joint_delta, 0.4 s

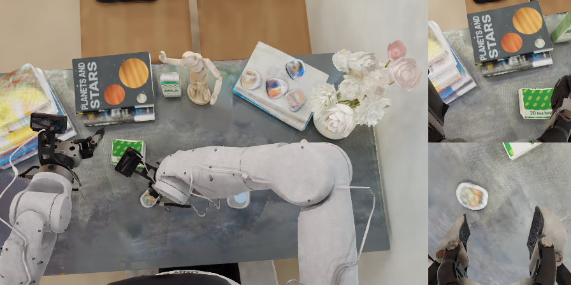R joints 16 -88 -43 -95 33 18 25, 329 74 82, 7 33 -94, 83 -54 -12, 70. L joints 87 -57 -81 -128 63 16 -57, 461 244 234, 82 -12 -56, -16 -99 -3, 120. Camera 252 -68 1183, 15 -2 -99, -8 -100 1

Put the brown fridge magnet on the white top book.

R433469533451526685433499
